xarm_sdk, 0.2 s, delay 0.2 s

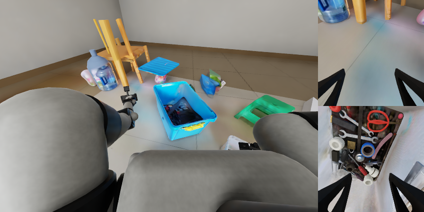R 214 -493 154, -1 -7 -100, 92 -39 2, 67. L 718 346 206, 85 24 -47, 27 -96 0, 89. Base. Camera 63 59 751, 70 1 -71, 1 -100 -1
right.set_servo_cartesian([213.7, -492.6, 154.1, 179.1, 4.2, 66.7])
right.set_gripper_position(629)
left.set_servo_cartesian([718.5, 345.8, 205.9, 179.9, -62.2, 15.9])
left.set_gripper_position(844)
base.move(0.0, 0.0, 0.0)

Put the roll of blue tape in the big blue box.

right.set_servo_cartesian([203.2, -490.1, 110.6, 179.9, 5.5, 75.0])
right.set_gripper_position(622)
left.set_servo_cartesian([718.4, 345.6, 205.6, 180.0, -62.2, 15.8])
